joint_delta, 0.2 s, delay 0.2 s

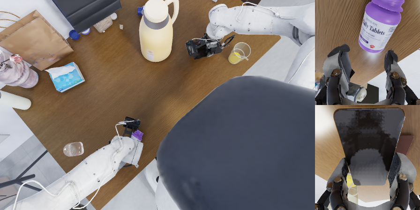R joints 23 -21 -50 -89 -27 -35 45, 361 -455 62, 0 -1 -100, 90 -43 1, 73. L joints -7 -53 37 -124 11 33 -59, 254 160 81, 9 8 -99, -85 -52 -12, 55. Camera 190 35 970, 13 -12 -98, -67 -75 0

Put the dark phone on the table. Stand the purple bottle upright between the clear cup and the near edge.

R500500500500500500500485 L505302453670414357365534
